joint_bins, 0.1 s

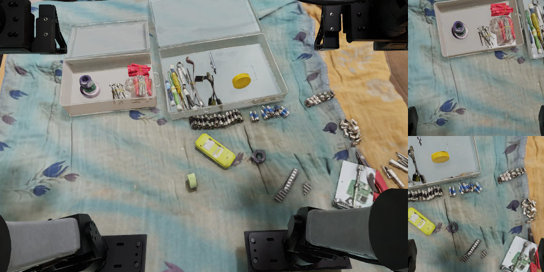R joints -14 78 99 -84 -6 -11, 276 -257 347, 45 1 -89, -1 -100 -2, 98. L joints 13 76 97 -83 6 12, 275 255 347, 47 -1 -88, -1 -100 0, 98. Camera -61 -4 638, 50 -3 -87, -3 -100 2

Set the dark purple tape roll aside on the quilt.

134 133 125 132 131 132 232 130 132 123 134 131 141 177
